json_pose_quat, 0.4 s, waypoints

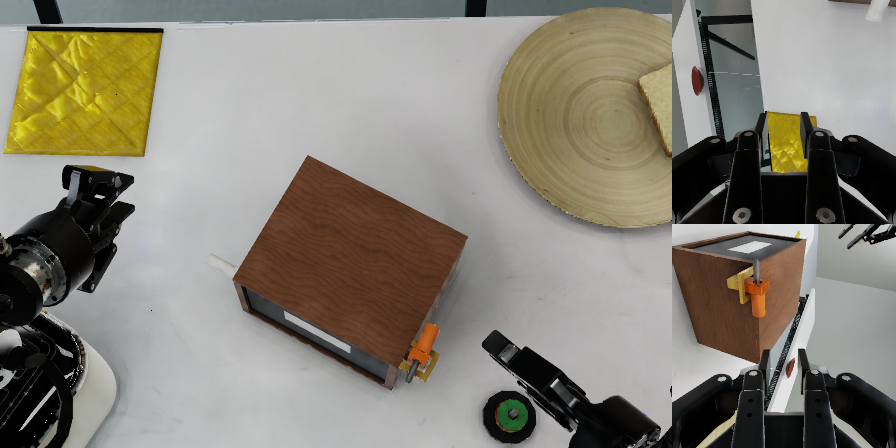R 308 -163 202, 71 62 -34, 14 35 93, 27. L 481 214 200, 69 -33 -65, -65 12 -75, 31. Camera 101 5 1175, 33 -1 -94, -3 -100 0
{"right": {"position": [0.308, -0.163, 0.202], "rotation": [0.283, 0.272, 0.772, 0.500], "gripper": 0.027}, "left": {"position": [0.481, 0.214, 0.200], "rotation": [0.192, -0.546, 0.725, -0.374], "gripper": 0.031}}

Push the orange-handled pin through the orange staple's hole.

{"right": {"position": [0.307, -0.170, 0.207], "rotation": [0.287, 0.273, 0.773, 0.495], "gripper": 0.028}, "left": {"gripper": 0.032}}
